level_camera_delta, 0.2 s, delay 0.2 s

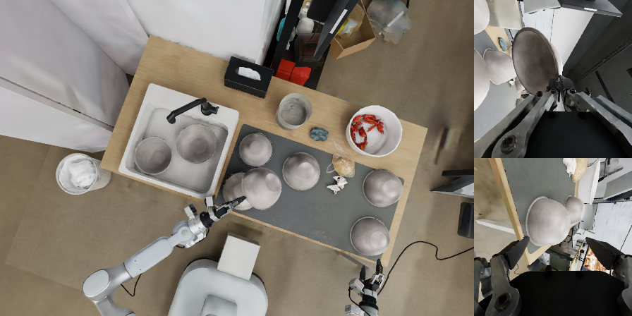R 569 1216 -337, 35 54 76, 22 -84 50, 101. L 34 1099 -65, 83 -29 48, -24 -96 -15, 7. Camera 1324, 1 100 8, 100 -1 0

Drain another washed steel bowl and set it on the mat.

R500500500500500500499 L619511459494512511493
